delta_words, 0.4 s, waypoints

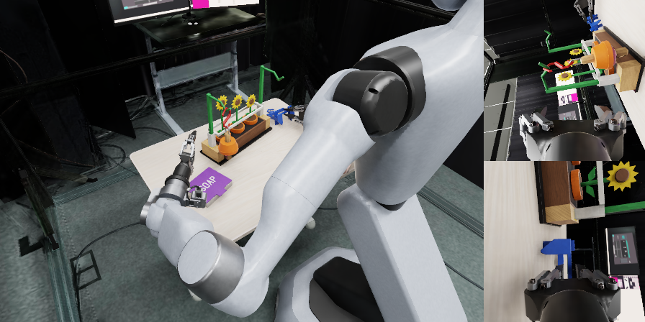R 191 769 1176, -74 24 62, -13 -97 21, 23. L -160 609 761, 14 -4 99, -17 98 6, 89. Camera 825, -1 67 74, 100 1 0

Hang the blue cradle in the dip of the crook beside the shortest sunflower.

R left 1 tipaway 0 close 23 L right 0 tipaway 0 open 1
